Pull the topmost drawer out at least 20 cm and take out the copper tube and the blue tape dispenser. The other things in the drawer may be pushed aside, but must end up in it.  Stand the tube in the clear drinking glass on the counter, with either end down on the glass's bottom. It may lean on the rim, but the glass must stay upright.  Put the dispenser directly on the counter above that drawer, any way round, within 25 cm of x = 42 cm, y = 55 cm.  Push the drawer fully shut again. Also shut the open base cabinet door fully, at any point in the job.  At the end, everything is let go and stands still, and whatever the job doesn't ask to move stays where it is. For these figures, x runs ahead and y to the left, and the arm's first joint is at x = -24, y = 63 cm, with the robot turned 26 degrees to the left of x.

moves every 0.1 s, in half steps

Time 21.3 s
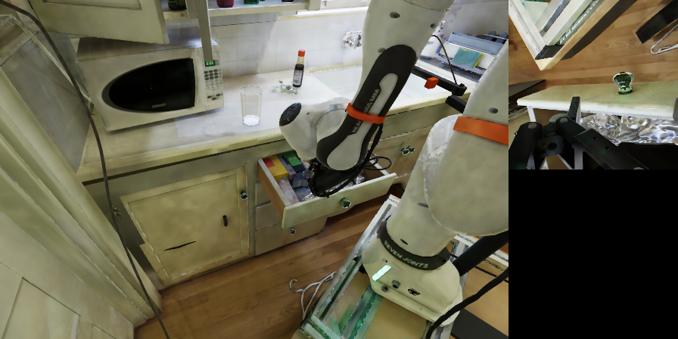C543 R572643383556583503418556493084e580486341

R493450529511548513500
R497454532513552513500
R496456534513554513500
R494458534515554514500
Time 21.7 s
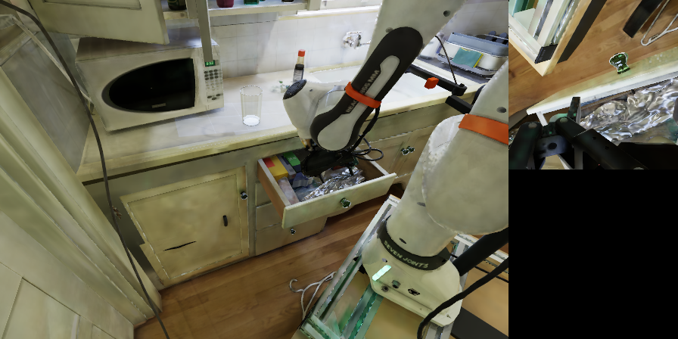C543 R569637390549587497415549517084e586485338

R492460533515554514500
R493466531515556514500
R491470531513556513500
R491480529513556515500
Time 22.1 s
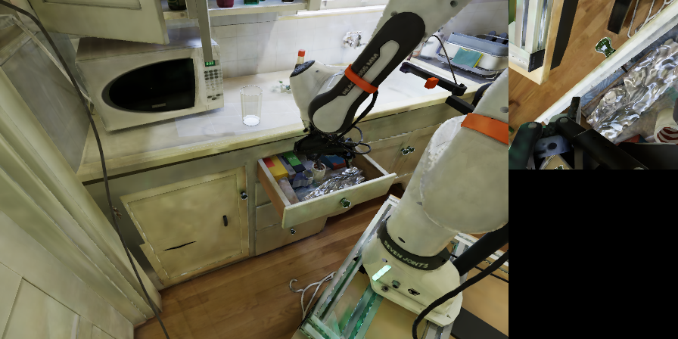C543 R567633397541591493419540543084e590485337

R491488531511554517500
R489498530512554519500
R487508530512554519500
R487520530510554521500
